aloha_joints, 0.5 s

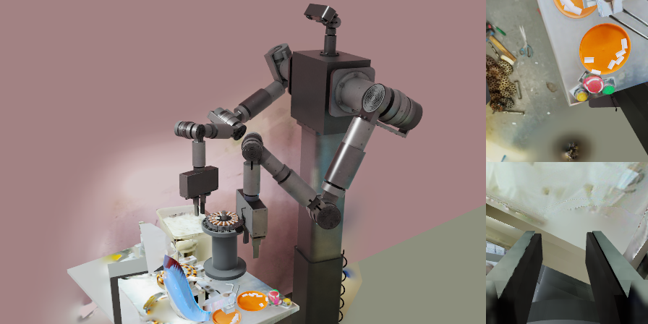R joints 155 -108 -122 -41 25 101 99, 503 0 191, 4 7 -100, -89 -46 -6, 21. L joints -116 -88 106 -109 -13 134 -21, 457 408 253, 0 -2 -100, -2 -100 2, 80. Camera 941 1680 1015, -32 -88 -34, -94 34 0
[-2.031, -1.542, 1.845, -1.911, -0.221, 2.330, -0.360, 1.00, 2.713, -1.879, -2.137, -0.724, 0.437, 1.761, 1.726, 0.26]

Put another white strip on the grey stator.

[-2.025, -1.544, 1.847, -1.918, -0.219, 2.331, -0.362, 1.00, 2.693, -1.793, -2.119, -0.536, 0.402, 1.620, 1.368, 0.26]
